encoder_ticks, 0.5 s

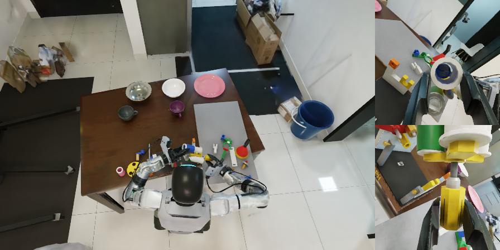R joints -36 -85 79 -15 11 -26 -22, 275 -100 140, 68 71 -17, 58 -40 71, 27. L joints -14 31 -4 -35 -87 43 5, 277 17 239, 58 -82 -6, -64 -49 58, 35. Camera -181 -16 1235, 51 3 -86, 7 -100 0
1638,1081,2943,1879,2178,1757,1797,27,1894,2397,2002,1655,1054,2540,2110,35

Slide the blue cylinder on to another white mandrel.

1638,1081,2943,1879,2178,1757,1797,16,1881,2346,1940,1677,1130,2519,2108,24
